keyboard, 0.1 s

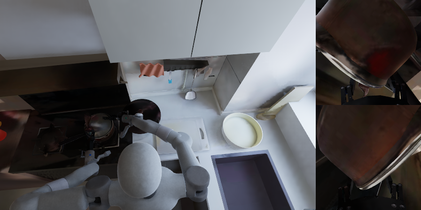R -392 1100 582, -95 24 22, -33 -73 -60, 70. L -496 1104 447, -24 11 96, -65 72 -25, 70. Camera 1224, -1 85 53, 100 2 0

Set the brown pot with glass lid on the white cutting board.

R> s1 L> d1 w1
